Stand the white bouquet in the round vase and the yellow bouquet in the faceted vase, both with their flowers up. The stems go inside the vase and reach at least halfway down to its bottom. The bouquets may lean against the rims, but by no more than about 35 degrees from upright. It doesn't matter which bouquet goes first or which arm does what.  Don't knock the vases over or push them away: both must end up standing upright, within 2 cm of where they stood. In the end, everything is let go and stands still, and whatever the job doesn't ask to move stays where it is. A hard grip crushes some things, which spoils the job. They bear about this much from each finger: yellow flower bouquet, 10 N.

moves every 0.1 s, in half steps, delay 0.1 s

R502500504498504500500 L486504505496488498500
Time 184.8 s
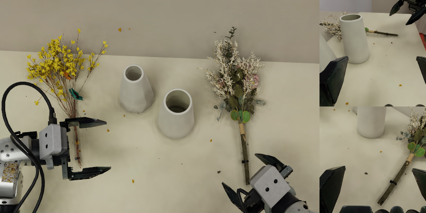C570 R538708293449553567575491565082e566692219 L475699303598516513513502401082e429699251

R506502506496506500500 L474508507494476496500
R509502512490510500500 L463514512488454495494
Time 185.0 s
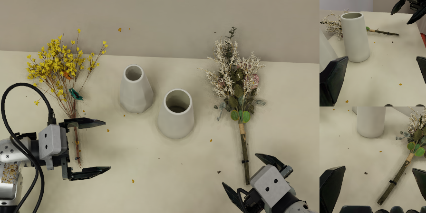C570 R538708294449554567576491564082e566692219 L474701303597516516517500401082e429700250

R511504516488514501500 L457514516484440495494
R515506517486516501500 L459516518480432499491
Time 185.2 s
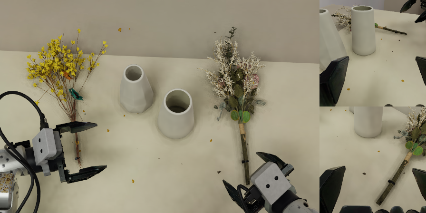C570 R539708295451555568578492562082e566693221 L471703304594516530531495405078e428701245

R517510517484518501500 L461516520478430501494
R519510519484518501491 L463518520474430505491
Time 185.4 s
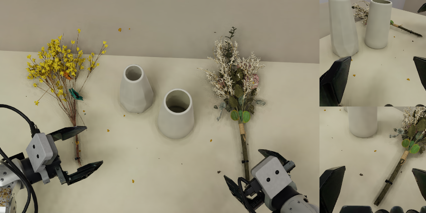C570 R540708297454557568581495559082e566693224 L467705305586519547550488414073e428703239

R519510519482518501491 L465522520472432509494
R519512519482518501489 L467528518471432513492
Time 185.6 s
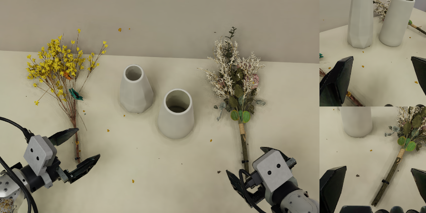C570 R541709299457560568584497555077e566693227 L464707307574524563567483428067e429704236

R519514521480518499494 L467532516471432515495
R519516523480518499491 L469534514471434517492
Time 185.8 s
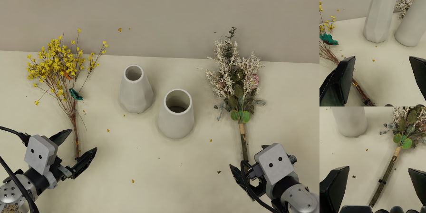C570 R542709301460563567586500551071e566693231 L461709309558533575581480445063e432707235

R519518523480518499493 L469536514469434520495
R519520525480518499490 L471538513469438522494
